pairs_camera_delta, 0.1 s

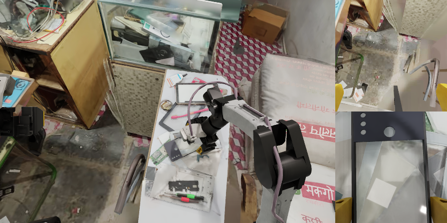R 101 111 864, -46 55 69, -41 -83 39, 75. L -370 15 553, -1 -5 100, 100 1 2, 94. Camera 839, 2 -45 -89

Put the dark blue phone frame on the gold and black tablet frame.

R: position x=+5 y=-26 z=-14 rotation rx=+0.0 ry=+2.0 rz=+3.5 grip=-4 | L: position x=+0 y=+0 z=+0 rotation rx=+0.1 ry=+0.0 rz=+0.0
